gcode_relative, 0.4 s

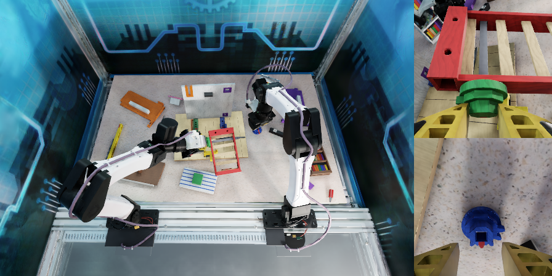R 404 -222 47, 0 1 -100, 46 -89 -1, 32. L 268 27 136, 30 -82 -49, -94 -16 -31, 21. Camera -152 -7 942, 48 2 -88, 0 -100 -2

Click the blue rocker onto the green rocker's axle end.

T1 G91 G1 X-2.9 Y0.0 Z-8.9 A-0.3 B0.7 C-0.3 S33.2
T2 G91 G1 X0.0 Y0.0 Z0.0 A0.0 B0.0 C0.0 S0.0
